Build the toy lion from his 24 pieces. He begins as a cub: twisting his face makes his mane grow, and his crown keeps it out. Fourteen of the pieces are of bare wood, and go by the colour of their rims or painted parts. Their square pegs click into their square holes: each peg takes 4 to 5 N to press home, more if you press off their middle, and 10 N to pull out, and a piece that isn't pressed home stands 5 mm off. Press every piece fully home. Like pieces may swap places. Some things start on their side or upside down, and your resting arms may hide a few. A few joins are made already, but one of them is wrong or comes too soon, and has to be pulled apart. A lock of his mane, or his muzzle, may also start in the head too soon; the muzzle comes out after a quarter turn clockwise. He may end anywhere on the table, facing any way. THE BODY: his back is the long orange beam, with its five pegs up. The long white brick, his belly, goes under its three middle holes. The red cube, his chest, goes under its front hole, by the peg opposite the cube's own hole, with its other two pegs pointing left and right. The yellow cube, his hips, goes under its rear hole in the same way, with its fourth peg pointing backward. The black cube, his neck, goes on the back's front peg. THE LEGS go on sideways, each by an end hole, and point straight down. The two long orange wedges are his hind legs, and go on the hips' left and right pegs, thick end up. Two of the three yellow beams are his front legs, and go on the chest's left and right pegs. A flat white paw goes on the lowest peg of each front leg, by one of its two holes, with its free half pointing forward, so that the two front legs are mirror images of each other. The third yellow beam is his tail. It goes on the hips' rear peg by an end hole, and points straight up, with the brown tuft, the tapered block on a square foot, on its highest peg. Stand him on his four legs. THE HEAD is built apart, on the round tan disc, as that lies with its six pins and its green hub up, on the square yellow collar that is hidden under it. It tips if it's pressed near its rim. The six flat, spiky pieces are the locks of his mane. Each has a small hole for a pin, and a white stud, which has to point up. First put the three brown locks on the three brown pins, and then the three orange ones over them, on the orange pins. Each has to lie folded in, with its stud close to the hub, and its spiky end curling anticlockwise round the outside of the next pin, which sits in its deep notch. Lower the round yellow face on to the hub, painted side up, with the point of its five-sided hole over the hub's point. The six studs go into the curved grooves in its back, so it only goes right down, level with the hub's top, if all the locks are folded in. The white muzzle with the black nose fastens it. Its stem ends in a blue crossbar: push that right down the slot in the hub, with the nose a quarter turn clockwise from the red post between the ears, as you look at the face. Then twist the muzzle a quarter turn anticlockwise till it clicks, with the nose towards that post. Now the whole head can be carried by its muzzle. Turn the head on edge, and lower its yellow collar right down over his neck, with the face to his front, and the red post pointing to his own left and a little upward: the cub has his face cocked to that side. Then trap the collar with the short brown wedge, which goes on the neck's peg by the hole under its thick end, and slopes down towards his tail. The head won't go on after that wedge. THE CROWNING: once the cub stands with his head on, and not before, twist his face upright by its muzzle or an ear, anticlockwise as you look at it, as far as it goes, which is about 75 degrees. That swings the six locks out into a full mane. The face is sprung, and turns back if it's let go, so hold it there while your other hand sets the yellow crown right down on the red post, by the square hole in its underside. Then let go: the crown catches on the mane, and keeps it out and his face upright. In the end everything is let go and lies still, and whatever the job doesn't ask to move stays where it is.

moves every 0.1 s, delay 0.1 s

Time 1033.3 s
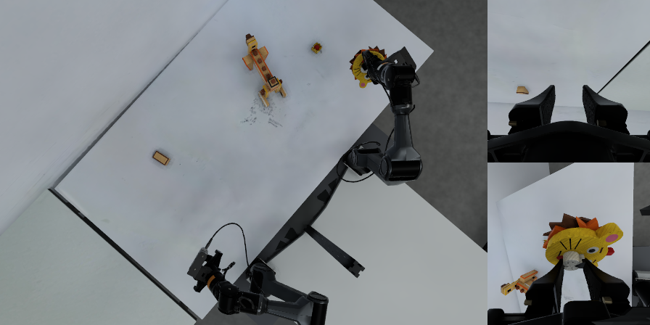C587 R601785347491593536569532434034 L456796180450579535448505415039

R495483489508484484490
R488491485505484484490
R485499481504483484490
R485501480504484485490
R486499482506484486490
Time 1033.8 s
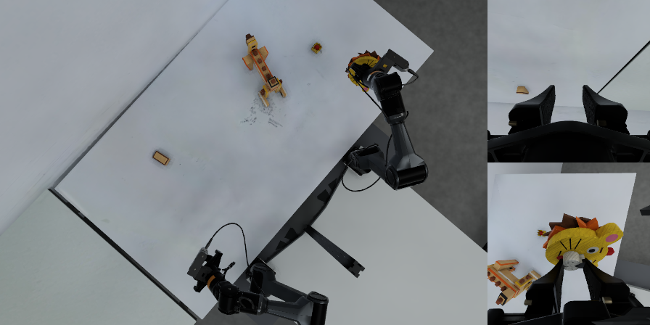C587 R596787341501594535587516454034 L456796180450579535448505415039

R487498484508484487490
R489496486510484487490
R490495488510484488490
R491492491512484489490
R491491492513484490490
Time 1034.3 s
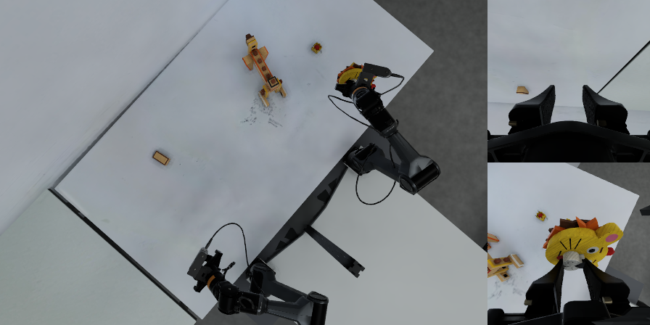C587 R589792332510591540598499479034 L456796180450579535448505415039

R491490494514483491490
R491489495514484492490
R490488496515483493490
R489487497516484495490
R488485498517483496490
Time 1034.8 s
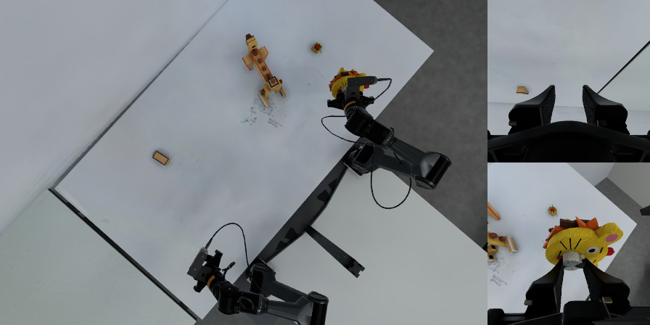C587 R584794326510584554598484507034 L456796180450579535448505415039

R487484499517483497490
R485483499517483499490
R484483499517483500490
R482482498517483502490
R481481497517483503490
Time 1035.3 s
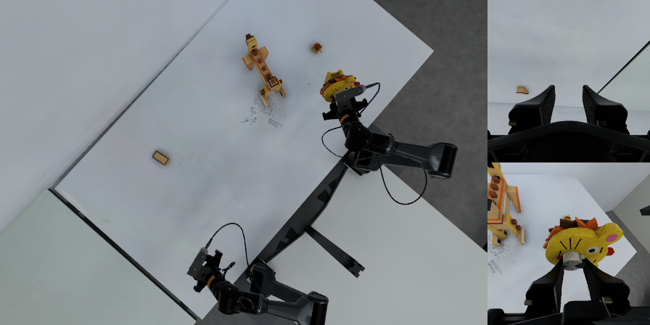C587 R577794323499573569591473530034 L456796180450579535448505415039

R479479497517484504490
R477478497517485505490
R470476499514489506490
R463474501512492507490
R469475503509496507490
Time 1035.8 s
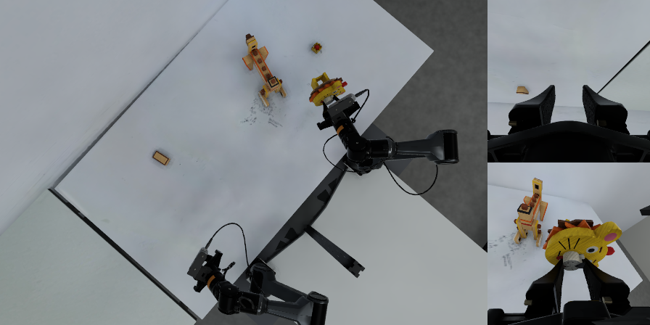C587 R568791320481560578582466546034 L456796180450579535448505415039

R466478505507498507490
R465480506506500507490
R466481507505501507490
R472481506504501508490
R477482506504501507490
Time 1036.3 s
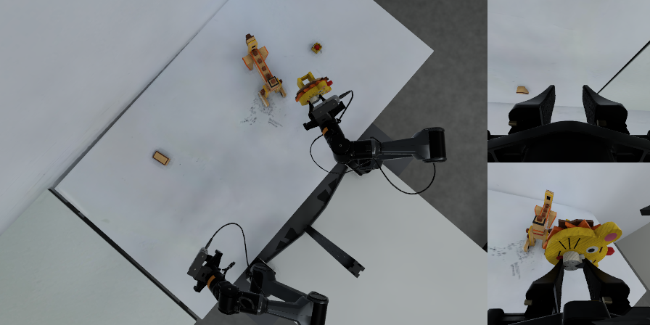C587 R555791320480557580580463547034 L456796180450579535448505415039

R481482507504501507490
R483482507504501507490
R484483506504501507490
R485483505503501507490
R486482505503501507490
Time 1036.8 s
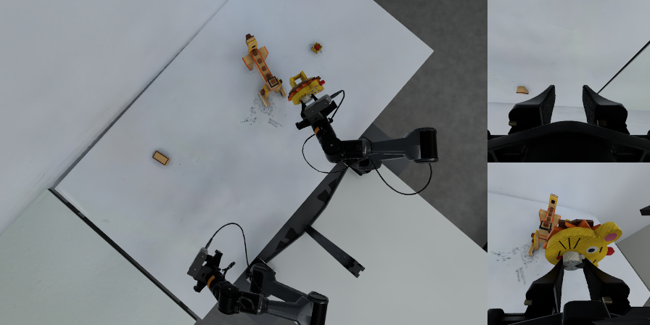C587 R550791321479556580581463546034 L456796180450579535448505415039

R486482506503501507490
R488482506504501507490
R491482505504501506490
R494481505504501506490
R495481504503501507490
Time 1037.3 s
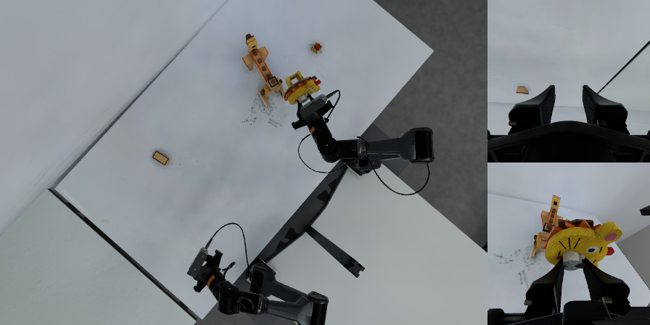C587 R547792321479556580581463546034 L456796180450579535448505415039

R495481504503501507490
R495481504503501506490
R495481504503501506490
R495481505503501506490
R496482505503501506490
R496482504503501506490
R495482504503501506490
R495482504503501506490
R496482504503501506490
R496482504503501506490
R496482504503501506490
R496482504503501506490
R496482504503501506490
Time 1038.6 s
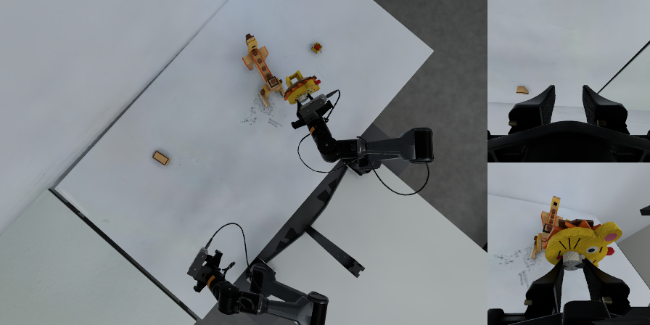C587 R546791321479556580581464546034 L456796180450579535448505415039

R497484504503501505490
R499489503503501504490
R501493502
R502495501
R502496501
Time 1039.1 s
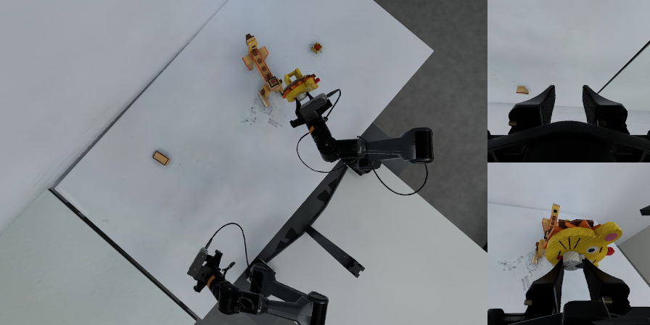C587 R545788322477553582583467545034 L456796180450579535448505415039

R502497501
R502497501
R502497500
R502497500
R494498501
R485500502
R479500502501500502490
R478500502
R478499501501500502490
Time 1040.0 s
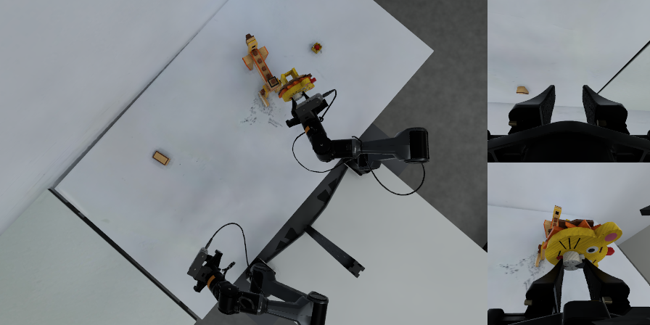C587 R541788322477552582583467544034 L456796180450579535448505415039

R478499501501500502490
R478499500502500502490
R478499499502499503490
R484499499
R487499500
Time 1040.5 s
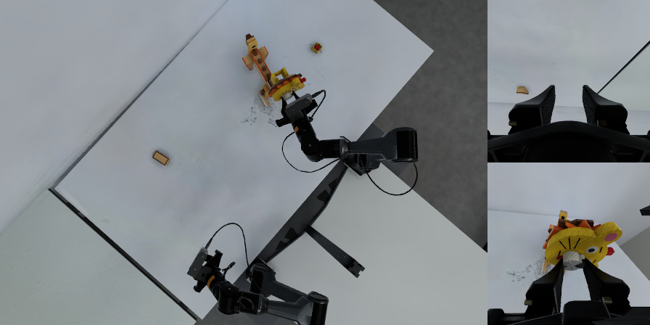C587 R532788323476550583584468543034 L456796180450579535448505415039

R488499499
R491501501
R495503503500500500490
R497504503
R498504503
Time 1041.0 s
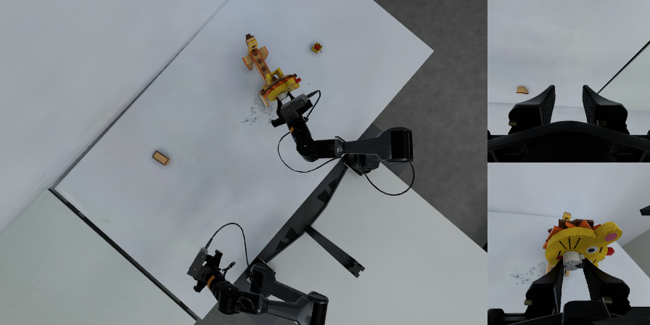C587 R529790323476550583584468544034 L456796180450579535448505415039

R498503503
R498504503
R498505504
R499506503
R500505502
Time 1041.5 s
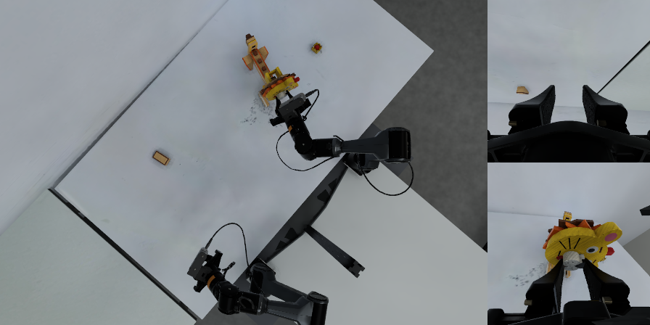C587 R528791324475550583584469544034 L456796180450579535448505415039

R501505501
R501505501
R501505501
R501505501
R502505501
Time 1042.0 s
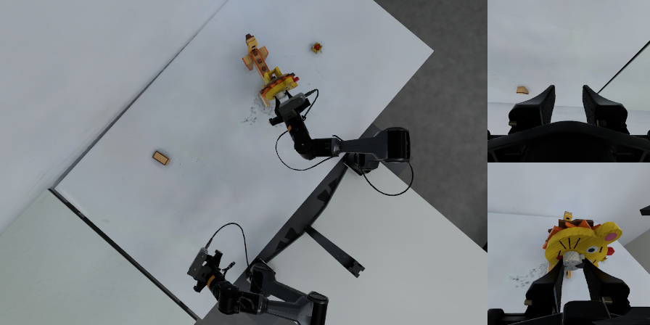C587 R528791324475550583585470544034 L456796180450579535448505415039

R502505501
R502504501
R502504501
R502504501
R502503501
R502503501
R502503501
R502504501
R502504501
R501503501
R501502501
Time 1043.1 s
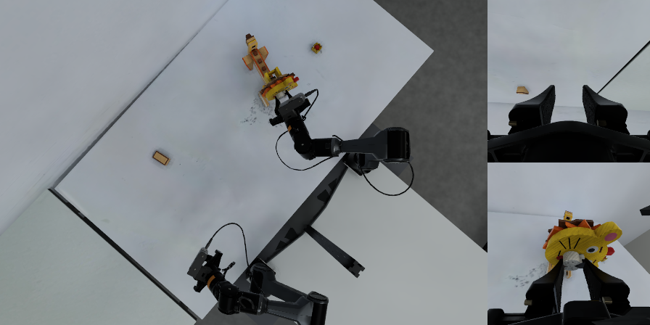C587 R528792324475550583584469544034 L456796180450579535448505415039

R501502501
R501502501
R501502501
R501502501
R501502500
R501502500
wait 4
R501501501
R501502501
R500502500
R500503499
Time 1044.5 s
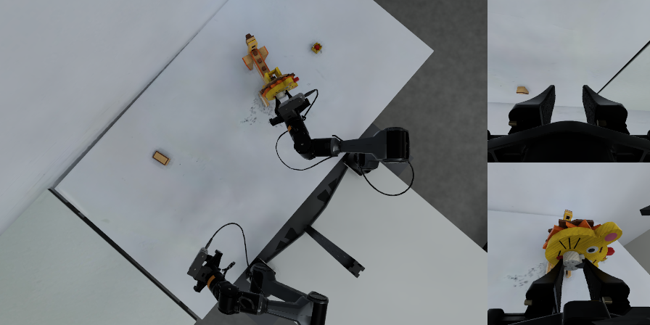C587 R528793324475550583584469544034 L456796180450579535448505415039

R499503499
R499504498
R500504498
R500504498
R500503498
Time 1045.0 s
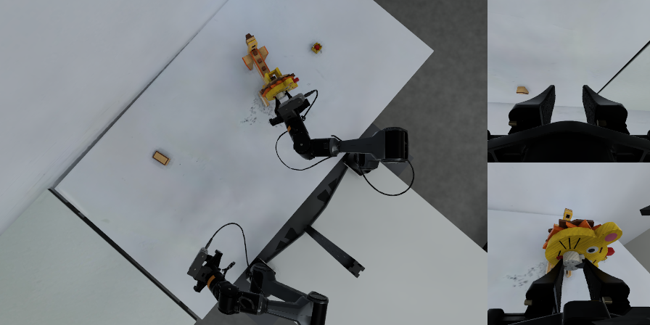C587 R528794324476550583584468544034 L456796180450579535448505415039

R500503498
R500504498
R499505498
R499507498
R499509498
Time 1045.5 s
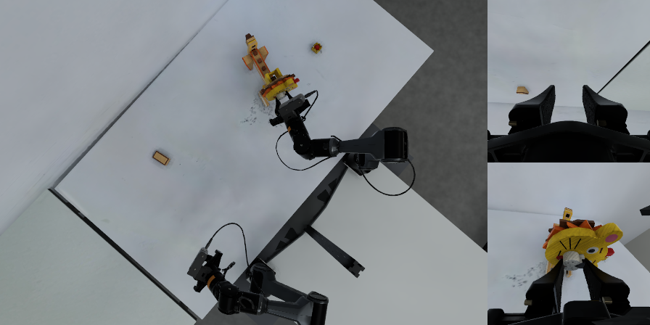C587 R528795324476550583585469543034 L456796180450579535448505415039

R500510498
R500509499
R501506500
R501505500
R501506500
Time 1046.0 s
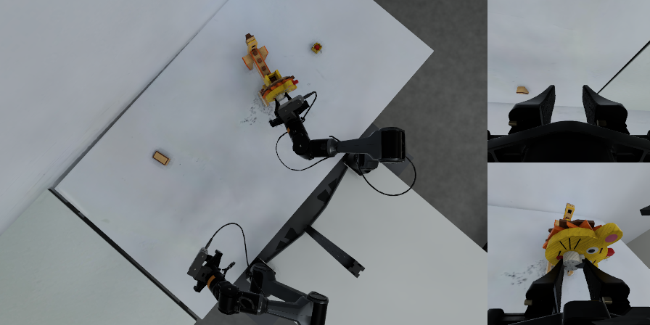C587 R528799324475550583584468544034 L456796180450579535448505415039

R500508500
R500509500
R500509500
R501508500
R501507500
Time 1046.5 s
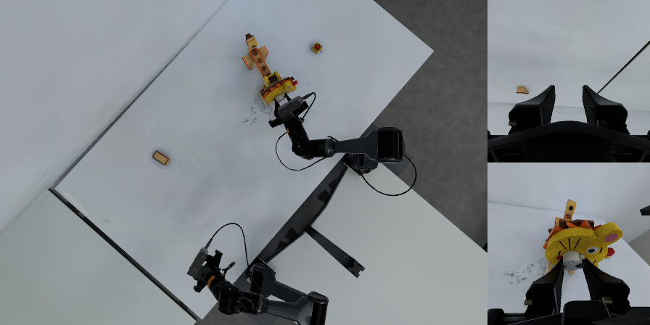C587 R528803324475550583584468544034 L456796180450579535448505415039

R501507500
R501508500
R501507500
R501505500
R501502500
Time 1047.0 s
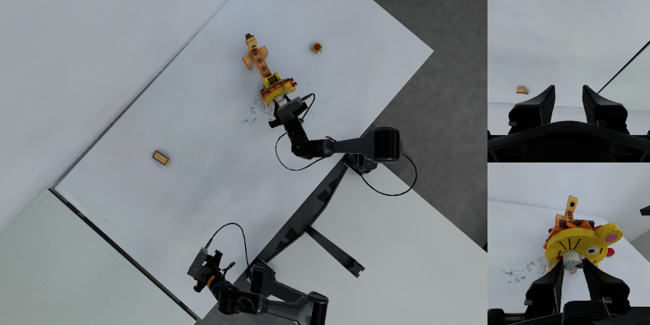C587 R528806324475550583584468544034 L456796180450579535448505415039

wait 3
R501500499
R501499499
R501500499
R501501500500500500490
R501502500
R501502500499499500490
R500502500
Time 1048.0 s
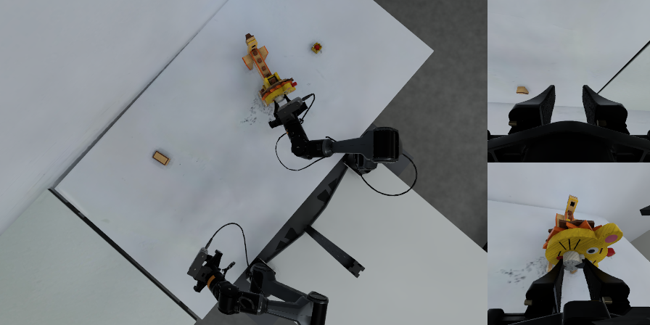C587 R528806324475550583584469545034 L456796180450579535448505415039

hold
hold
hold
hold
hold
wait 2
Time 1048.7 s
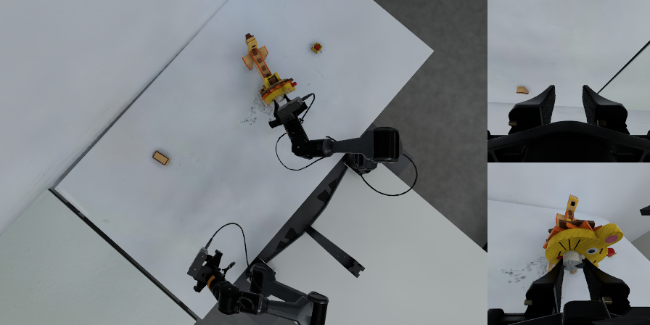C587 R528806324474550582584469545034 L456796180450579535448505415039

hold
R501501500
R502500502500501500490
R501497502
R501495501
R501495501500501500518
